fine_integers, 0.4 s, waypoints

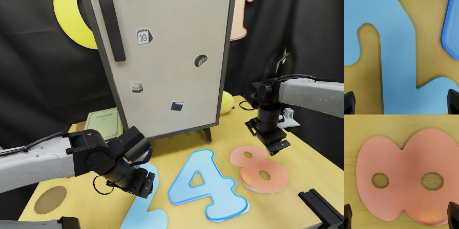R 356 -260 130, 18 -23 -96, -94 -32 -10, 92. L 172 172 102, 29 -9 -95, -23 -97 3, 88. Camera -81 0 550, 82 14 -56, 12 -99 -7
35597,-26025,13010,24560,-17770,4313,9201,17219,17151,10150,30252,-3395,4730,8755

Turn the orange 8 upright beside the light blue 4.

done
